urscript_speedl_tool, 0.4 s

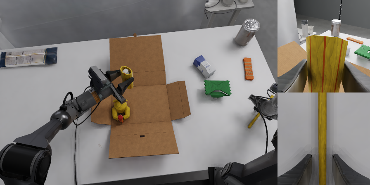R 504 862 312, 17 97 19, 72 1 -70, 26. L -66 670 387, 78 10 62, 62 1 -79, 41. Camera 875, -3 90 43, 100 3 0

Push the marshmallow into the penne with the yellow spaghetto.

speedl(in_tool([0.001, 0.001, -0.002, 0.00, 0.00, 0.00]), a=5) # right
rq_move(202) # right
speedl(in_tool([0.000, 0.000, 0.000, 0.00, 0.00, 0.00]), a=5) # left
rq_move(255) # left
